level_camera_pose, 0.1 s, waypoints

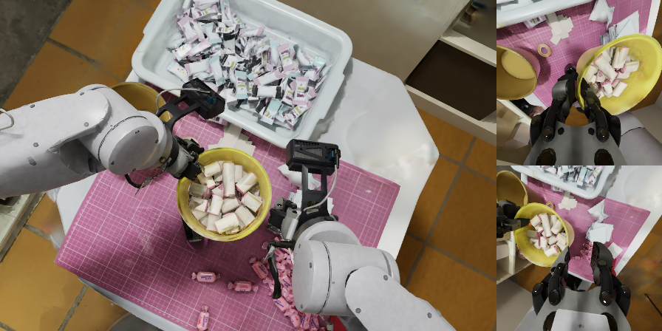R 72 745 104, -13 88 46, 98 19 -7, 40. L -91 795 180, 32 95 3, 72 -22 -66, 4. Camera 1014, 0 98 22, 100 0 0
R518686276487588546598519493040 L477699295532595503572478434004

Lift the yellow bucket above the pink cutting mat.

R518686276487588546598519492040 L481699296532595504572478434000
